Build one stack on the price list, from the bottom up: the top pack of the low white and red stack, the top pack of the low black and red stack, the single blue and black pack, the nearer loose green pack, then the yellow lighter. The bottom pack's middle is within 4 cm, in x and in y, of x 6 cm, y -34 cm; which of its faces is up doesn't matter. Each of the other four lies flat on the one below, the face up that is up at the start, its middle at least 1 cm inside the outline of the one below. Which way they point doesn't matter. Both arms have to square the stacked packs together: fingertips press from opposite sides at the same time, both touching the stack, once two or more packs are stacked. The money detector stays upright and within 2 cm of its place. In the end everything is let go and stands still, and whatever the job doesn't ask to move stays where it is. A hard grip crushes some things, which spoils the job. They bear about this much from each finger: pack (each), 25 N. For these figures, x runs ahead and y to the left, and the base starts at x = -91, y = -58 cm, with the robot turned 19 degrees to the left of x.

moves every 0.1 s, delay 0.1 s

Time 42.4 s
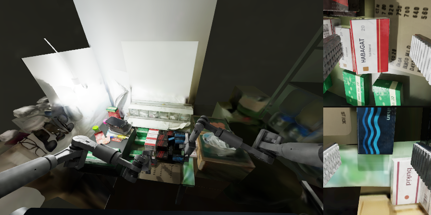C535 R538681352488599509515493599070e613606312 L479683343505590543493543410069e404602322 E500536

L496499502503500500500
L497500502
L497500502502500500500
L498499501
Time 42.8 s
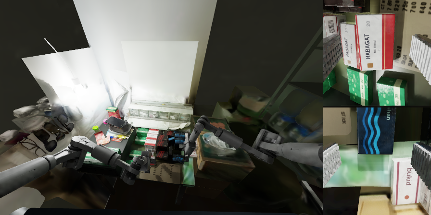C535 R538681352488599509515493599070e613606312 L478682344505589546493546412069e403602322 E500536

hold
hold
hold
L497505502
L495509504
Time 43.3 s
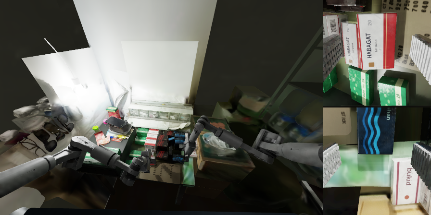C535 R538681352488599509515493599070e613606312 L478683344505589546493547412069e402602321 E500536

L494509505501499500500
L495506504
L496506502
L498506503
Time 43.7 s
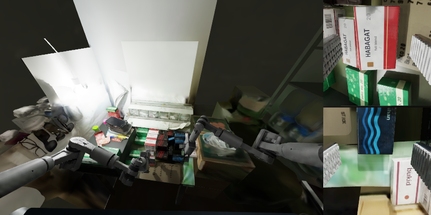C535 R538681352488599509515493599070e613606312 L476686346505588547494547412069e401603321 E500536

L498506503
L498506503501499500500
L497506503
L498505502
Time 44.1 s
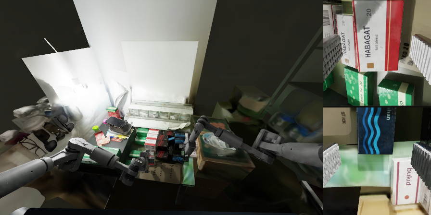C535 R538681352488599509515493599070e613606312 L475689347504588548494548412069e400604320 E500536

L499504502
L499504502
L499502501
L499502501
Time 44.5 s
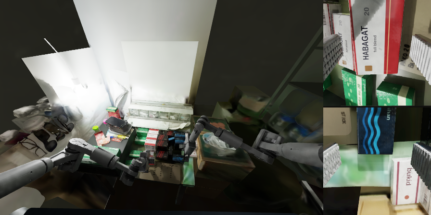C535 R538681352488599509515493599070e613606312 L475690348504588548495548412069e400604320 E500536

L499503502
L500504502
L500504502
L500504502
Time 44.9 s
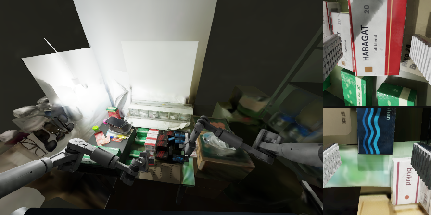C535 R538681352488599509515493599070e613606312 L474691349504588548495548412069e400604320 E500536

L500504502
L500503502
L500503502
L500504502
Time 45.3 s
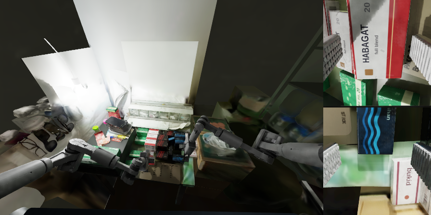C535 R538681352488599509515493599070e613606312 L474693350504588548495548412069e400604319 E500536

L500502501500500501495
L500500500500500501495
L501500500500500500495
L500500500500500500492
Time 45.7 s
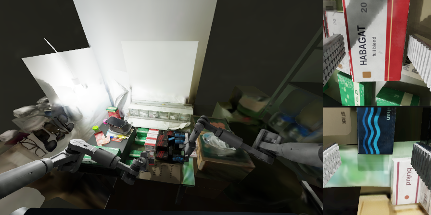C535 R538681352488599509515493599070e613606312 L474694350503588548495548412063e400604319 E500536

L500500500500500500492
L500500500500500500492
L500500500500500500492
L500500500500500500493
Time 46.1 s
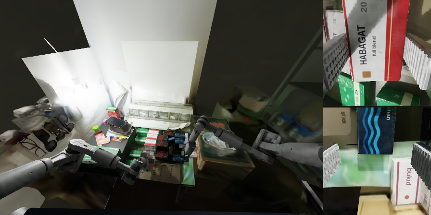C535 R538681352488599509515493599070e613606312 L474694350503588548495548412050e400605319 E500536

L500500500500500500494
hold
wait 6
L499497497
L499493495499500500500
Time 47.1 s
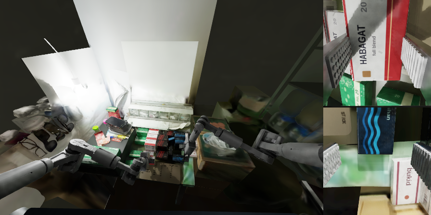C535 R538681352488599509515493599070e613606312 L474693349503588548494548412048e400604320 E500536

L500491492494500500500
L499491490491500500500
L500490491491500500500
L500494495495500500500
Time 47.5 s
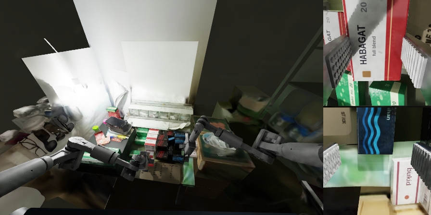C535 R538681352488599509515493599070e613606312 L473690344503593537494537407048e399602321 E500536

L502498494494500500500
L503499489491501501500
L504498489492501500500
L504499491493500500500
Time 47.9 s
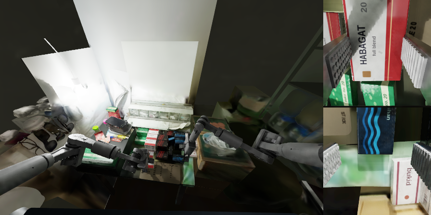C535 R538681352488599509515493599070e613606312 L474689340502596527493527404048e400600324 E500536

L505500495494500500500
L508500498494500500500
L508500498494500500500
L507500499495500500500
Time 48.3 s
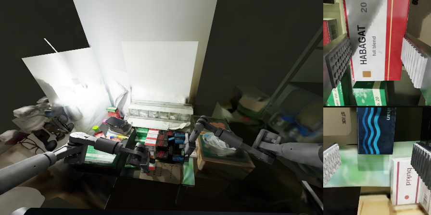C535 R538681352488599509515493599070e613606312 L476690338501598517492517402048e403598325 E500536

L506501498496500501500
L506501498496500500500
L505500499
L504500500498500500500
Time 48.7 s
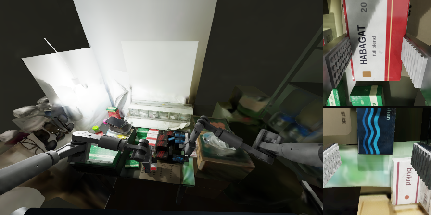C535 R538681352488599509515493599070e613606312 L478690338501599512492512401048e406597325 E500536

L504500499497501500500
L504500500497500500500
L505500500
L505500499498500500500
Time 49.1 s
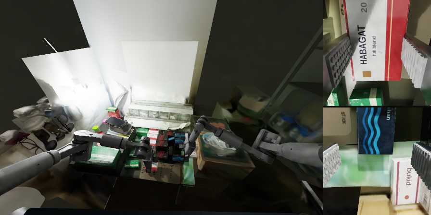C535 R538681352488599509515493599070e613606312 L480690337501600508492508401048e407596326 E500536

L504501499497500500500
L504500500497500500500
L505500500497500500500
L505500500498500500500
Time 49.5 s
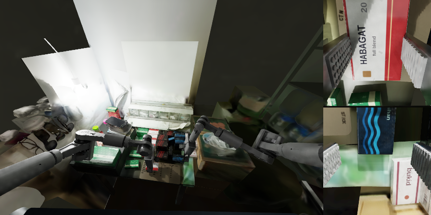C535 R538681352488599509515493599070e613606312 L482690337500600503492503400048e410596326 E500536

L504500499498501500500
L504501499497501501500
L503500500
hold
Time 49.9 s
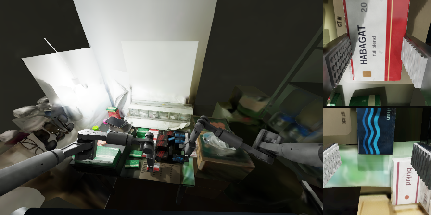C535 R538681352488599509515493599070e613606312 L484691337499600500491500400048e412595326 E500536

hold
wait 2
L501506501
L502512501
L501510499
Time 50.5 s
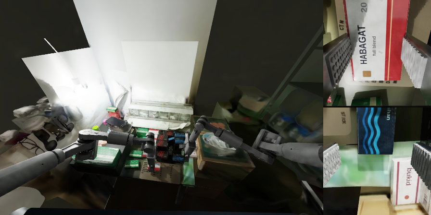C535 R538681352488599509515493599070e613606312 L485692337500600500491500400048e414596326 E500536

L500508499
L500509500
L500507500
L500504499
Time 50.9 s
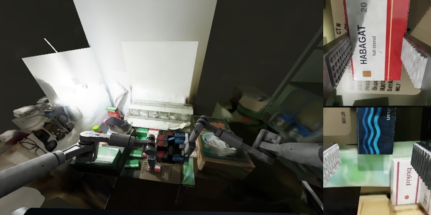C535 R538681352488599509515493599070e613606312 L485695337500600500491500400048e414597325 E500536

L500502499500500500522
L499501500500500500522e499496503
L499501500500500500517e499496503
L499500501500500500505
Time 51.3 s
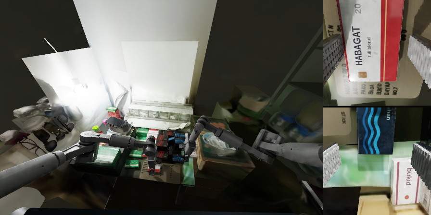C535 R538681352488599509515493599070e613606312 L484697336500600500490500400068e415597325 E500536

hold
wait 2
L500494500
L500488500
L500491501
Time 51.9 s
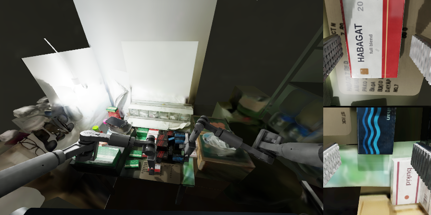C535 R538681352488599509515493599070e613606312 L484694336500600500491500400068e414596325 E500536

L501491501
L500488500
L500486500
L500486501
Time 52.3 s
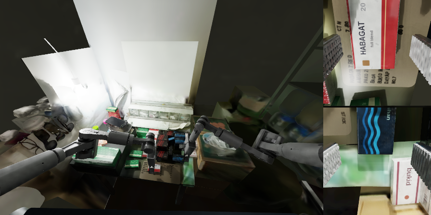C535 R538681352488599509515493599070e613606312 L484689336500600500491500400068e413594327 E500536

L501489501
L501495500
Le500495503
Le500496503
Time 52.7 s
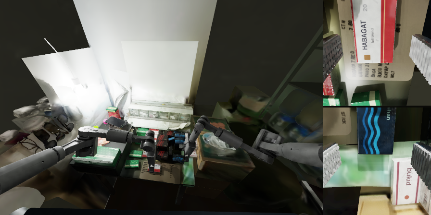C535 R538681352488599509515493599070e613606312 L485686336500600500491500400068e413592328 E500536

hold
hold
hold
L511495512502500500500e512490504
L535481538507500500500e539468511
